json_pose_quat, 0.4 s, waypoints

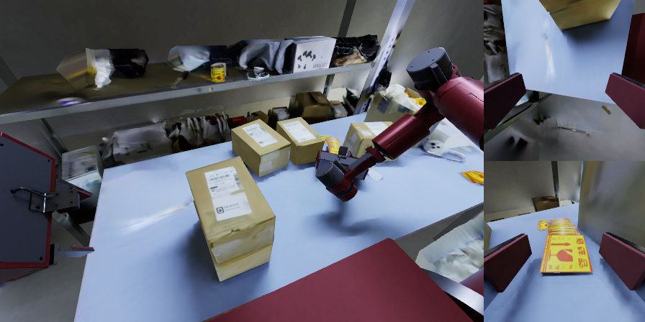R 550 -614 26, 74 -62 -25, -65 -76 -3, 76. L 367 157 249, 30 -25 -92, -95 -1 -31, 92. Base. Head -22 42. Camera 90 -22 556, 69 -27 -67, -37 -93 0
{"right": {"position": [0.550, -0.614, 0.026], "rotation": [0.200, 0.740, -0.280, 0.578], "gripper": 0.076}, "left": {"position": [0.367, 0.157, 0.249], "rotation": [0.022, -0.681, 0.705, -0.199], "gripper": 0.092}, "base": [0.000, 0.000, 0.000], "head": [-0.381, 0.734]}

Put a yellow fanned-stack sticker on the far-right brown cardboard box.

{"right": {"position": [0.551, -0.613, 0.022], "rotation": [0.198, 0.740, -0.280, 0.579]}, "left": {"rotation": [0.022, -0.681, 0.705, -0.198]}, "head": [-0.380, 0.734]}
